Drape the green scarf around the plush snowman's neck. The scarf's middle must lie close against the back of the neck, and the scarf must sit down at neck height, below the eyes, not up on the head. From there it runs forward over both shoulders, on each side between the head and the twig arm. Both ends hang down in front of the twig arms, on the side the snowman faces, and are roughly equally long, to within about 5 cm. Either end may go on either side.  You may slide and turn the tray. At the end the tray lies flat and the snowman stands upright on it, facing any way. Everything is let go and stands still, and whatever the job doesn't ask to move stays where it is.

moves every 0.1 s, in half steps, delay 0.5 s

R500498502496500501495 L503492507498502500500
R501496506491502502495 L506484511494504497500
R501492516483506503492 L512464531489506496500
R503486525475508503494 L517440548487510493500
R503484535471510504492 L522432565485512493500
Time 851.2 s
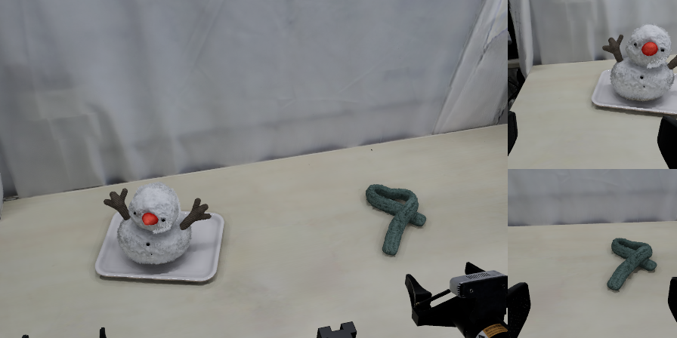C542 R576674380480526594598499521100 L428671350481520596598510517100

R502484541468512506495 L526434576485512493500
R501490539472510507500 L523446570487510493500
R502496543472512507494 L524458574487508493500
R501502549471514504494 L523466580487508493500
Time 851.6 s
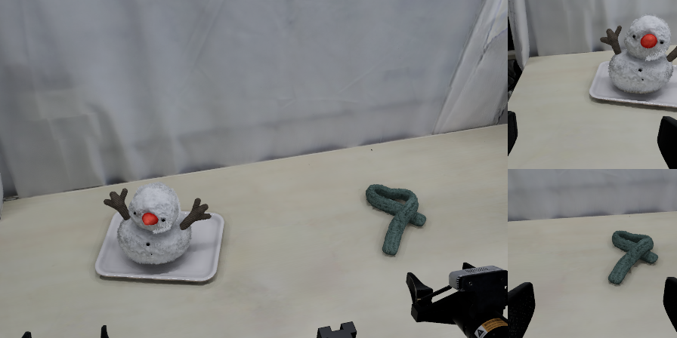C542 R576674381480532593598503520092 L428670352483528595598510515100

R501504549473514503500 L522472576489506494500
R499510555471516501495 L523480580489506494500
R500518561471516501495 L524486584489508494500
R501518559473514501500 L523490580491508494500
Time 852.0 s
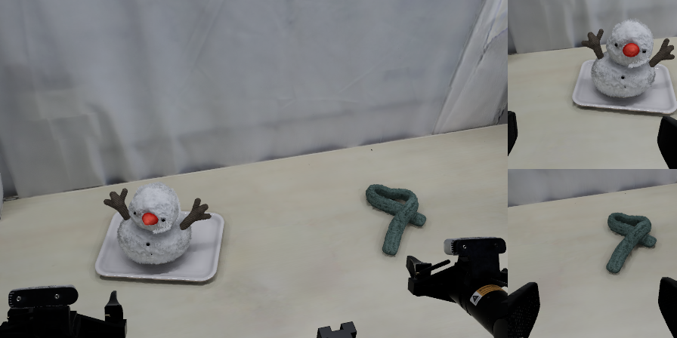C542 R576672387483547587599508514085 L432662362491539592600507506100

R498528561474514499494 L527496583491508496500
R500536565472516499494 L529502583491508496500
R500540563474516499500 L527504579491506494500
R500546563474514497495 L525508572493506497500
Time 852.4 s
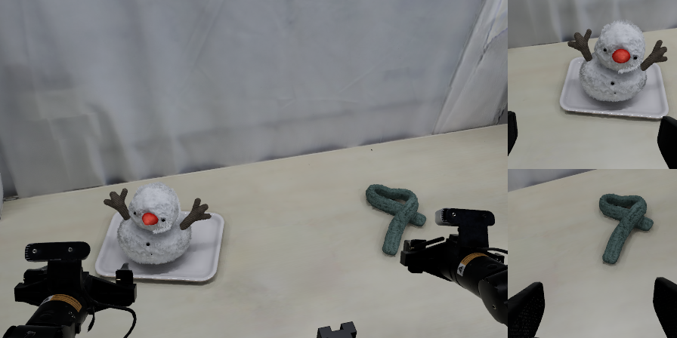C542 R576674395489561578599513504077 L435660374496548588600505502100

R500554561474514495495 L526508566495506495500
R500558561474516495500 L526512564494506497500
R501564557476516495495 L522508553496504497500
R501568555476516495495 L518502542
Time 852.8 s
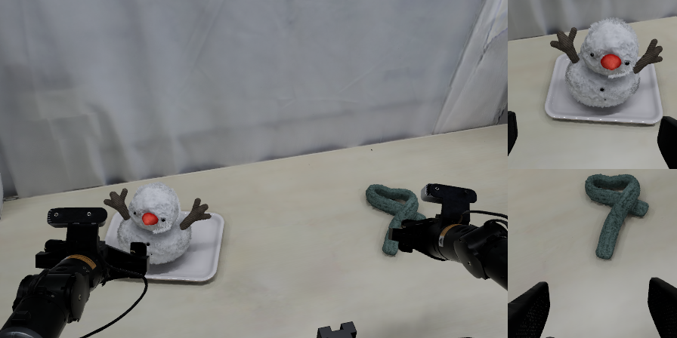C542 R575679404495573568599513493071 L438663387500557582600503498100

R500568551479514494500 L514498533502502498500
R501550537485510495500 L511494527
R503542527489508496500 L506490520
R502538523491506496500 L506488513
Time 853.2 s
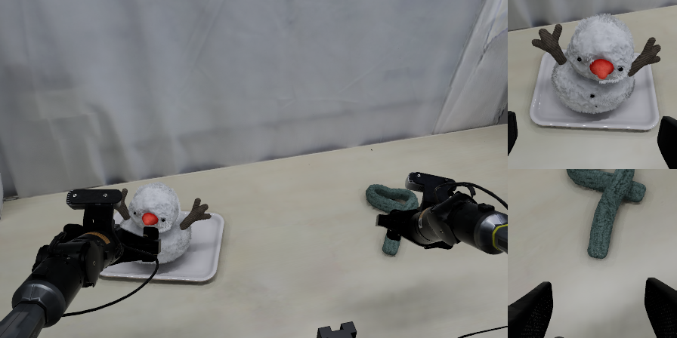C542 R575688414502583556598510482065 L442667396503562578600501495100

R502538521491506494500 L506488511
R502532519491504494500 L506488511
R503526517493504495500 L506488511
R504520513494502497500 L502490509
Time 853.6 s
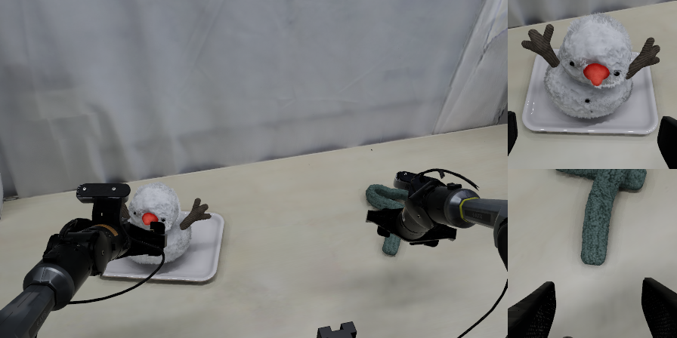C542 R575698421507588546596506474062 L443669400504564577600501494100

R502518511494502497500 L501492506
R502518509494502497500 L502496502
R502518509494502497500
R504518509494504497500
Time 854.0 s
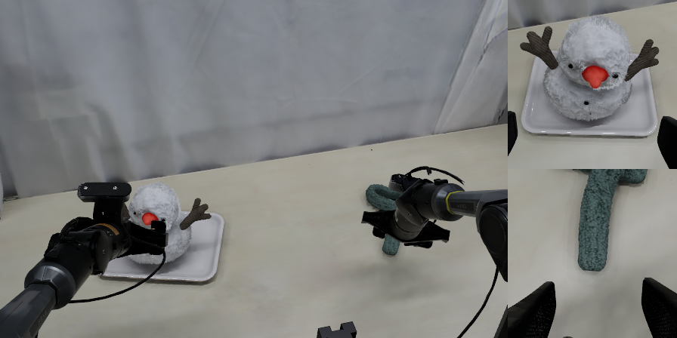C542 R575704424510591541595503470062 L444669401505563577600501493100

R503512507
R504506503
R504504501
R504502501
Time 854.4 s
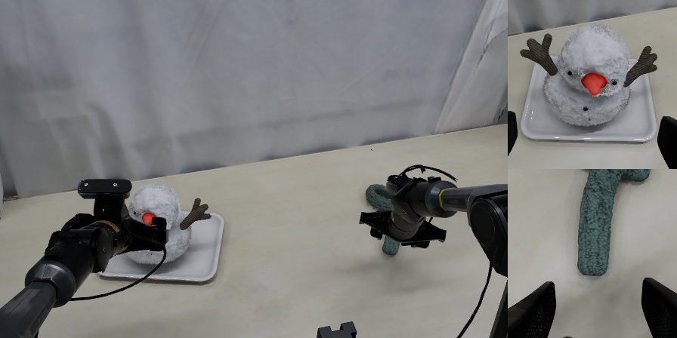C542 R575707426511591539595502469062 L444668402505562578600501493100

hold
hold
R503506505
R502510509
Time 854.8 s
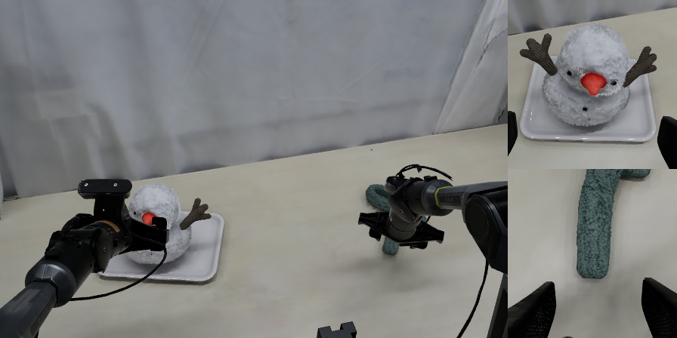C542 R575709427512592537595501467062 L444668402505562578600501493100

R502512513500502498500
R501512515
R501510515
R500510512502502500500
R499510514
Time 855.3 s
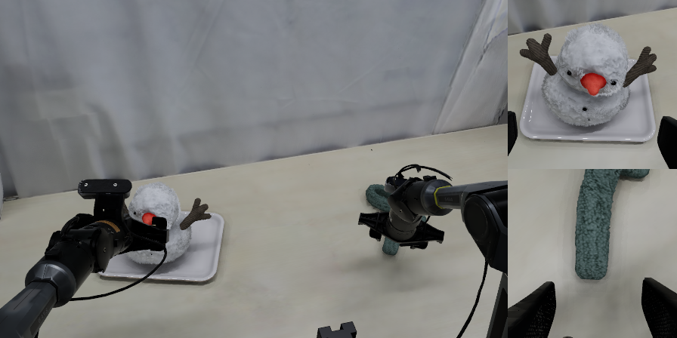C542 R575710427513592536595500467062 L444668402505562578600500493100

R499512516504504503500
R499512518
R499510516
R501510516502502502500
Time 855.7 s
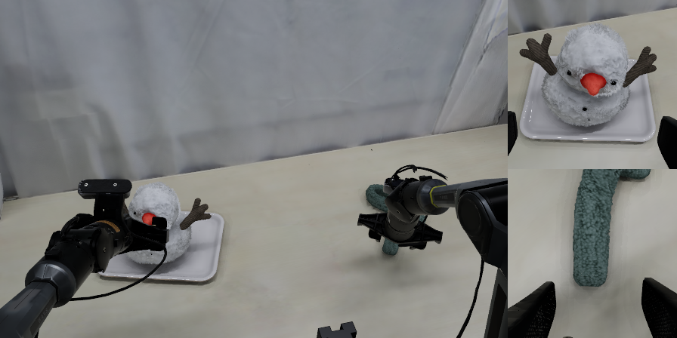C542 R576712428514592536594498466062 L444668402505562578600500493100

R503510517
R502510519502504500500
R503512517
R503510515
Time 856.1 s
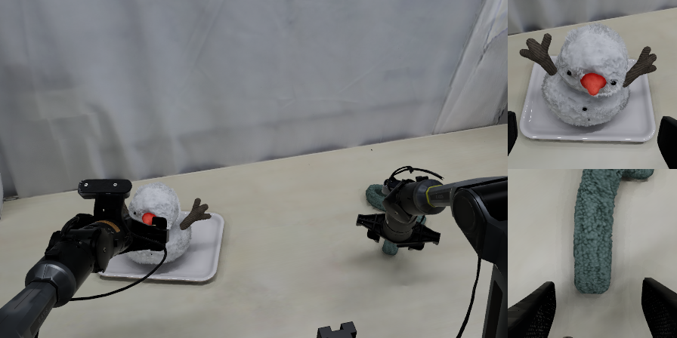C542 R576714430515592536594499465062 L444668402505562578600500493100

R503510515
R503512515
R505512515
R505512515
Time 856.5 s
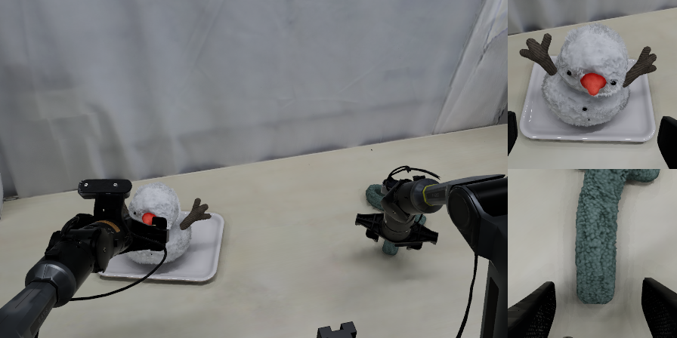C542 R576716432515592535593499463062 L444668402505562578600500493100

R505512515
R505512515
R504512511
R502514509
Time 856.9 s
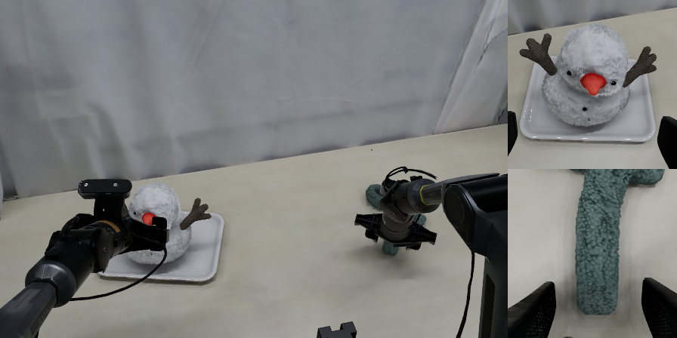C542 R576718433516592535593498463062 L444668402505562578600500493100

R501514506
R501516506
R501516504
R502516502
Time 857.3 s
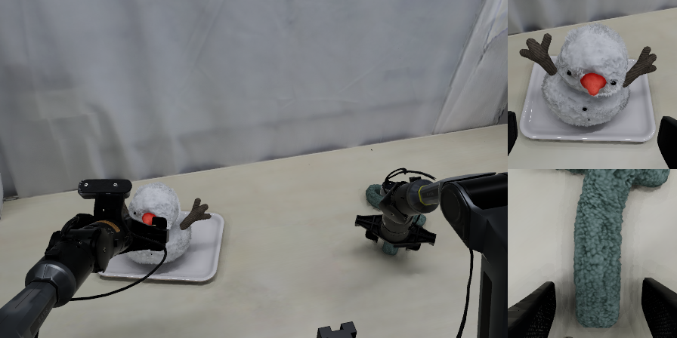C542 R577721435516592535593498463062 L444668402505562578600500493100

R502516502
R502518500
R502520498
R500500500500500500500
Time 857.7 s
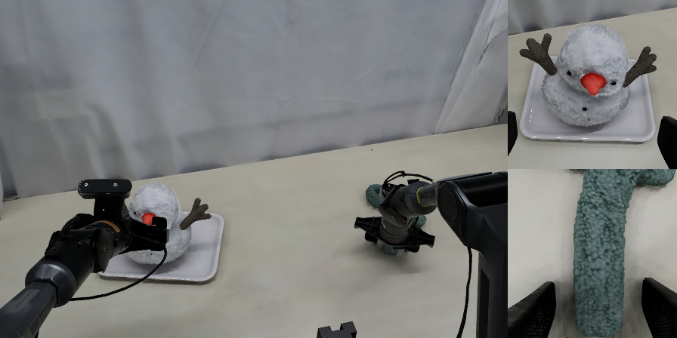C542 R577723436516592536593498463062 L444668402505562578600500493100

R500500500
hold
hold
hold
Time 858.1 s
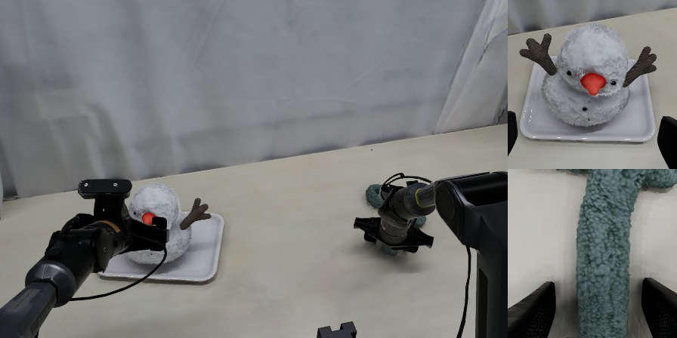C542 R577724437516591538593499463062 L444668402505562578600500493100

R500500498
R500500498500500500460
R500500498500500500460
R500500498500500500460
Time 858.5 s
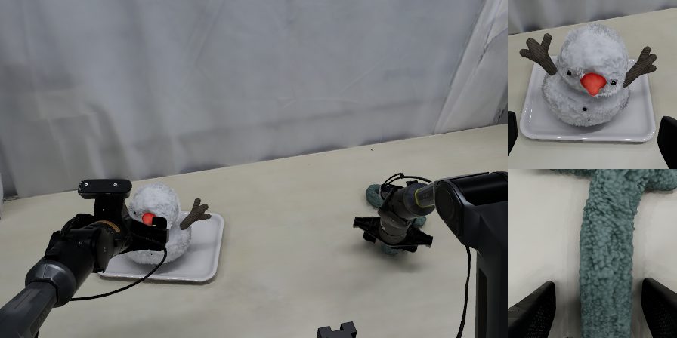C542 R576724437515591538593500463062 L444668402505562578600500493100

R500500498500500500471
R500500498500500500478
R500500498500500500478
R500500498500500500478
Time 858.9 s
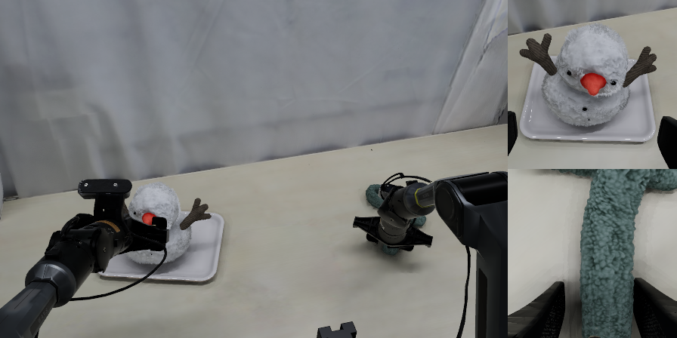C542 R576724437515591538593500463038 L444668402505562578600500493100

hold
hold
hold
hold
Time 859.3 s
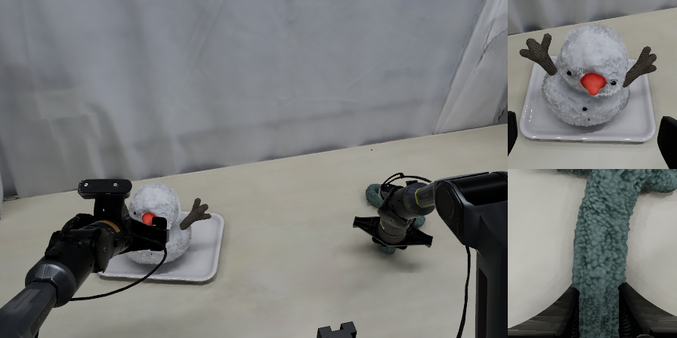C542 R576724437515591538593500463022 L444668402505562578600500493100

R500490498
R500480498
R498454502502500500490
R495432505504498501490
R490414510507496503490
R484404517511496504490
R482402521511496504490
R479402522513494505490
R476402520515492505490
R471400521517490507490
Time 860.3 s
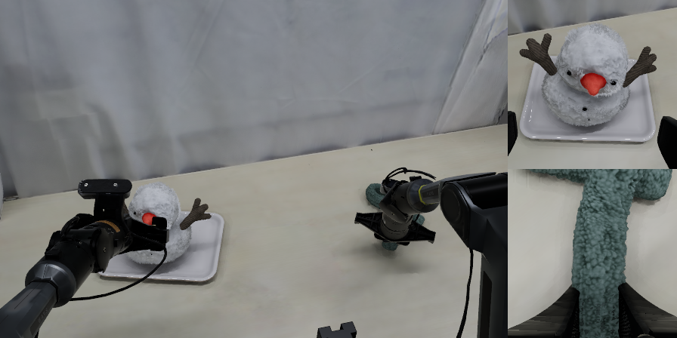C542 R577718436515591538593500463022 L444668402505562578600500493100

R479426516513492505490
R477424514513492507490
R475418511515490507490
R469402512517490507490
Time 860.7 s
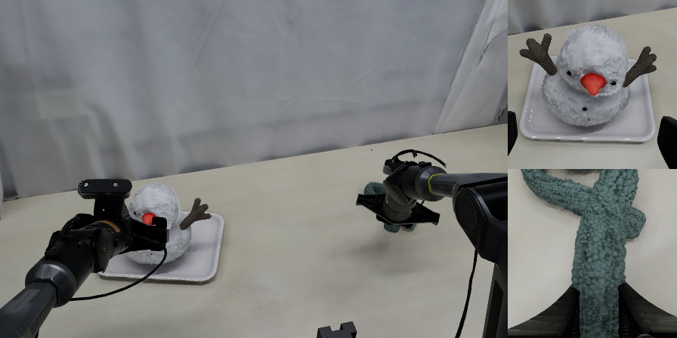C542 R575705438513590542594502465022 L444668402505562578600500493100

R475422513515492505490
R474420509515490505490
R475414503515490507490
R471400502517488507490
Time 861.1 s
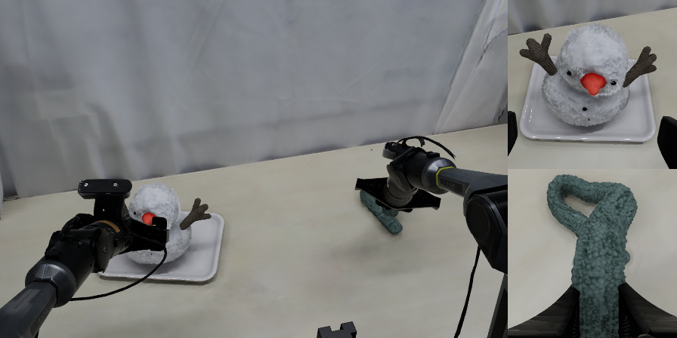C542 R573694440510588547595506469022 L444668402505562578600500493100

R475420503515490507490
R476420499515488507490
R474416495517488507490
R471400492519486508490
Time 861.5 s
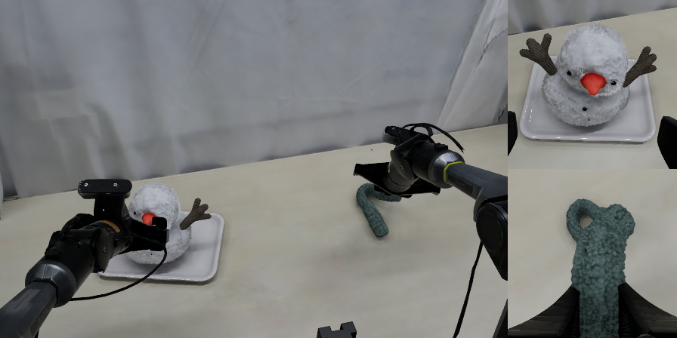C542 R569682440505584554596511475022 L444668402505562578600500493100

R476418497517490507490
R475418493517488507490
R474414489517486507490
R471400482519484508490
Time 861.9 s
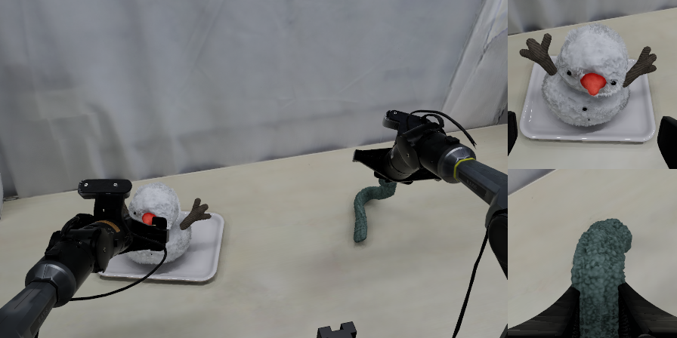C542 R567672440500581558597514480022 L444668402505562578600500493100

R476418489515488505490
R476418485517488505490 L504500503500502498500
R476416479517486505490 L507500505
R473402472521482508490 L511500508504504501500
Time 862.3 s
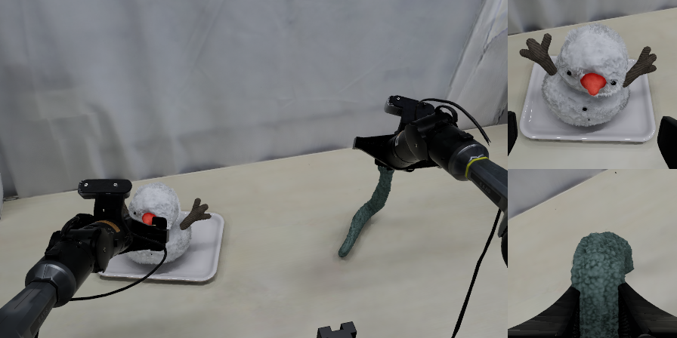C542 R563660438494577564597519487022 L444668402505562578600500493100

R477418481517486507490 L507500507
R478418479517486505490 L522498514508504500500
R474414475519486506490 L533496521515508499500
R471402470522482504490 L544496525517510497500
